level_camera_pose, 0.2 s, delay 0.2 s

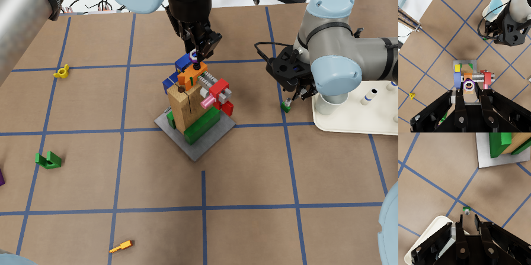R 226 712 442, 0 100 0, -58 0 82, 33. L -28 501 415, 2 100 -3, 67 -4 -74, 31. Camera 809, -4 91 41, 100 4 0
R557678361500600500442500582033 L493625354502600497567496426031

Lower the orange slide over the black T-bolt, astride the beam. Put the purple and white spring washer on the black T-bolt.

L493627354502600497567496426000
